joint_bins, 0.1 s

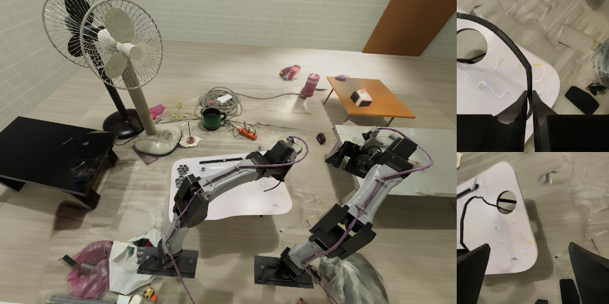R joints -45 94 102 -62 -43 -16, 336 -410 548, 78 18 -59, -6 -93 -36, 87. L joints -53 116 110 -33 0 -11, 324 -219 459, 45 -62 -64, -72 -68 15, 5. Camera -129 11 1126, 64 2 -77, 7 -100 3

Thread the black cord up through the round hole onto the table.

128 128 128 128 128 128 255 128 131 128 130 128 128 0
